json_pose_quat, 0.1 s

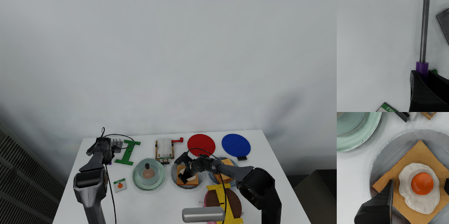R 344 -40 35, 25 23 -94, 67 -74 0, 85. L 429 397 54, 12 18 -97, 83 -55 0, 17. Camera -101 59 959, 70 -2 -71, -5 -100 -2
{"right": {"position": [0.344, -0.040, 0.035], "rotation": [0.062, -0.919, -0.355, -0.160], "gripper": 0.085}, "left": {"position": [0.429, 0.397, 0.054], "rotation": [0.052, -0.875, -0.471, -0.099], "gripper": 0.017}}

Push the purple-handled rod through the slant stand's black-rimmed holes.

{"right": {"position": [0.344, -0.041, 0.038], "rotation": [0.061, -0.920, -0.354, -0.160], "gripper": 0.086}, "left": {"position": [0.429, 0.396, 0.057], "rotation": [0.051, -0.878, -0.465, -0.098], "gripper": 0.000}}
